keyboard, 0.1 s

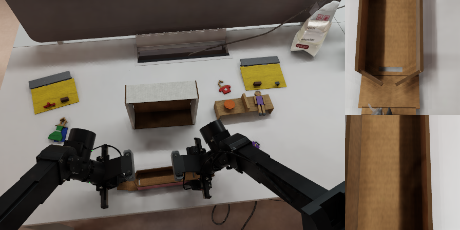R 39 744 220, -56 83 -5, -9 0 100, 53. L -144 719 199, 54 84 7, 13 0 -99, 2. Camera 756, 0 87 50, 100 0 0

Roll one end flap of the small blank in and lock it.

R> x41 L> a9 r2 l2 x2
